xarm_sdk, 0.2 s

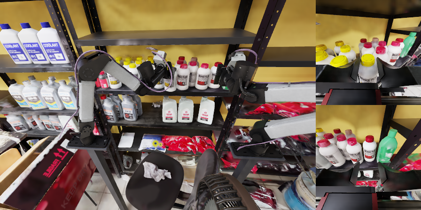R 277 -279 134, 100 -4 2, -4 -100 -1, 62. L 363 -3 147, 81 -51 28, -53 -85 0, 55. Camera -416 -8 443, 80 9 -59, 9 -100 -3
right.set_servo_cartesian([276.5, -278.9, 133.5, -18.2, -88.5, -164.0])
right.set_gripper_position(603)
left.set_servo_cartesian([363.0, -3.4, 146.5, -0.8, -73.5, 148.7])
left.set_gripper_position(538)

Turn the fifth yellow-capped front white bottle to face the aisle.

right.set_servo_cartesian([276.6, -278.8, 133.3, -17.6, -88.6, -164.6])
right.set_gripper_position(613)
left.set_servo_cartesian([364.9, -4.2, 149.4, 0.5, -72.2, 147.4])
left.set_gripper_position(526)
